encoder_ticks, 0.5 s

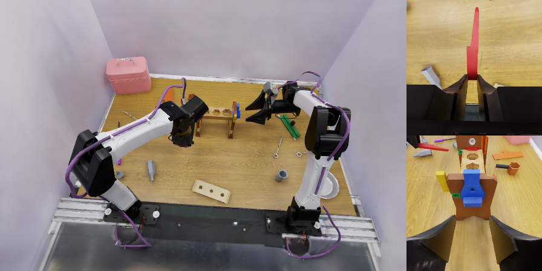R joints 1 123 94 -53 -80 -82, 417 -137 132, 1 99 -16, 100 -1 -1, 58. L joints -42 87 72 -57 -16 -35, 249 125 129, 40 2 -92, -6 -100 -5, 16. Camera -171 36 843, 54 2 -84, 6 -100 2
2055,3443,3113,1443,1133,1115,58,1575,3043,2866,1400,1868,1649,16

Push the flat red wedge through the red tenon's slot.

2055,3443,3113,1443,1133,1115,58,1588,3083,2906,1469,1840,1642,0
